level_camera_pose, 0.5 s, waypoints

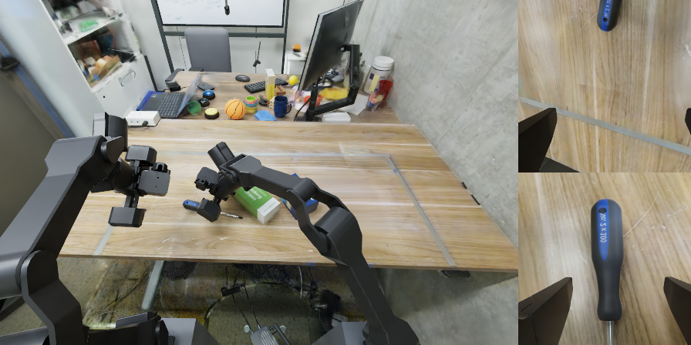R -163 585 436, -60 79 15, 26 2 96, 61. L -289 446 358, -9 90 42, -4 42 -91, 86. Camera 646, 0 72 69, 100 0 0
R459646359440579515526502596061 L428612340491590542496542409086

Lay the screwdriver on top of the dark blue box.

R448659361439578514524502597061 L428612340491590543495542410086
